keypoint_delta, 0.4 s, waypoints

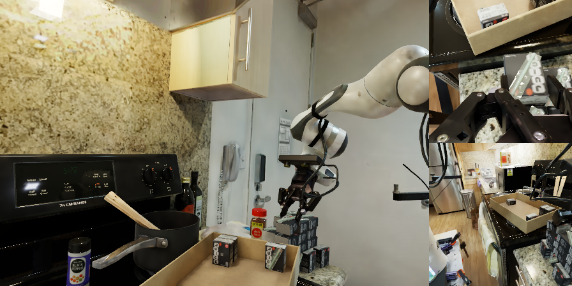R 245 215 803, -44 76 -48, -68 7 73, 48. Camera 325, 0 0 100, 100 -5 0

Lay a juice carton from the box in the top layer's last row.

R499502503494500508509498490
